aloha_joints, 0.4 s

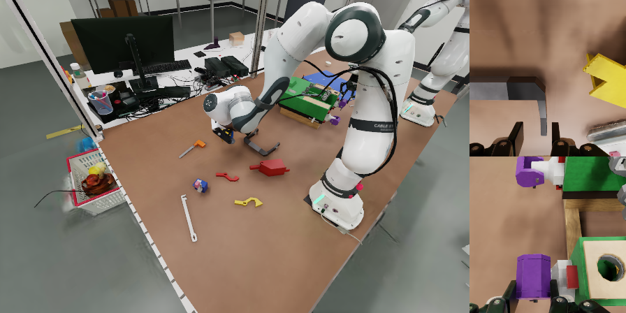R joints -8 12 60 -143 59 161 -108, 292 -81 116, -13 56 -82, 97 23 0, 35. L joints 9 20 12 -129 -51 120 -35, 482 568 74, 5 -65 -76, 100 8 0, 32. Camera -50 1170 752, 47 -48 -74, -66 -75 7
[0.152, 0.346, 0.209, -2.246, -0.897, 2.090, -0.604, 0.36, -0.133, 0.218, 1.039, -2.489, 1.026, 2.810, -1.885, 0.40]

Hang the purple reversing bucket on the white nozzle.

[0.152, 0.346, 0.209, -2.246, -0.897, 2.090, -0.604, 0.36, -0.180, 0.235, 1.173, -2.521, 1.322, 2.992, -2.195, 0.00]
